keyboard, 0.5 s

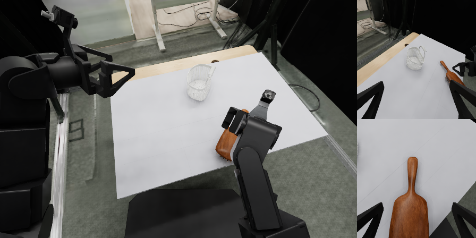R 212 457 231, 29 80 52, 87 0 -49, 99. L -147 259 290, 69 40 61, 71 -19 -67, 99. Base. Camera 572, -2 87 49, 100 2 0

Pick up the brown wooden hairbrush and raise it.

R> f31 w28 k5 j4 x53
